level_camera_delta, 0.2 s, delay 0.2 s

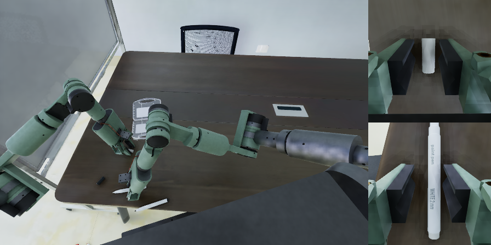R -193 656 194, -40 91 -8, -19 1 98, 26. L -230 657 362, 24 97 -5, -24 1 -97, 22. Base. Head -17 53. Camera 677, 0 79 61, 100 0 0

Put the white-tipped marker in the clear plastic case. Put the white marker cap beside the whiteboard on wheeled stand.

R499499501500500500475 L500500500500500500479 B500500500
